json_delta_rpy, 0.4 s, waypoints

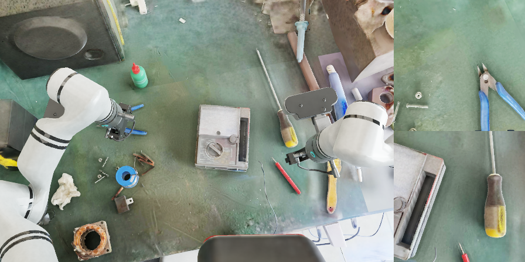R 292 -186 78, 8 0 -100, 23 -97 2, 22. L 389 223 53, 12 -7 -99, 94 -30 14, 35. Camera 120 59 912, 28 -1 -96, -3 -100 0

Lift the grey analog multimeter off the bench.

{"right": {"position": {"x": 47.5, "y": 97.4, "z": -13.4}, "rotation": {"roll": 1.9, "pitch": -6.1, "yaw": -16.7}, "grip": 0.36}, "left": {"position": {"x": -9.3, "y": -13.8, "z": 90.8}, "rotation": {"roll": -11.0, "pitch": -14.2, "yaw": -7.2}, "grip": 1.00}}
